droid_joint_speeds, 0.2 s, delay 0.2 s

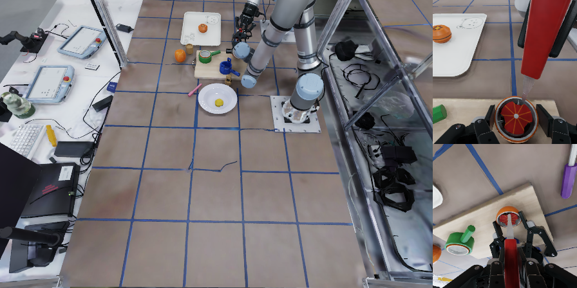R joints 88 -117 155 -149 -58 -237, 301 -106 146, 30 53 -79, -88 48 -2, 18. L joints -110 -118 -139 9 45 -299, 317 -81 48, 1 -77 -64, -100 -1 0, 58. Camera 462 1122 1000, -2 -48 -88, -100 -1 3

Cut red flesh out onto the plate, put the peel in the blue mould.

[0.01, 0.05, 0.01, -0.07, 0.00, 0.01, 1.00, 0.00, 0.00, 0.00, 0.00, 0.00, 0.00, 0.78]
